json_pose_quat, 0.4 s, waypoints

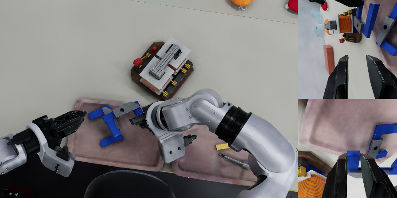R 253 17 59, 8 38 -92, -57 78 27, 16. L 226 142 118, 60 -66 -45, -39 25 -89, 23. Camera 84 -18 916, 24 3 -97, 14 -99 0
{"right": {"position": [0.253, 0.017, 0.059], "rotation": [0.093, -0.284, 0.938, 0.173], "gripper": 0.016}, "left": {"position": [0.226, 0.142, 0.118], "rotation": [0.158, -0.353, 0.775, -0.500], "gripper": 0.023}}

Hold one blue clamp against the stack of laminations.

{"right": {"position": [0.254, 0.037, 0.065], "rotation": [0.031, -0.232, 0.951, 0.201], "gripper": 0.000}, "left": {"position": [0.224, 0.142, 0.106], "rotation": [0.162, -0.348, 0.781, -0.493], "gripper": 0.024}}
